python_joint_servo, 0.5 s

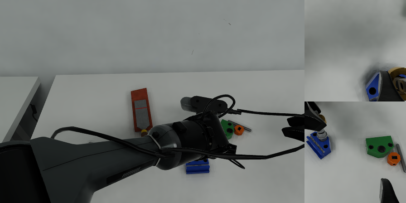R joints -22 83 -42 63 55 -112, 313 -258 161, 50 58 -64, 76 -65 0, 27. L joints -57 116 -86 30 43 -58, 324 -69 91, 47 -14 -87, -31 -95 -1, 29. Camera 25 29 580, 67 2 -74, -2 -100 -5
right.servo_j([-0.384, 1.450, -0.731, 1.104, 0.964, -1.953])
right.gripper.move(0.027)
left.servo_j([-0.999, 2.025, -1.498, 0.520, 0.750, -1.020])
left.gripper.move(0.029)

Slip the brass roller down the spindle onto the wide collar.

right.gripper.move(0.026)
left.servo_j([-1.011, 2.004, -1.521, 0.457, 0.838, -0.960])
left.gripper.move(0.000)
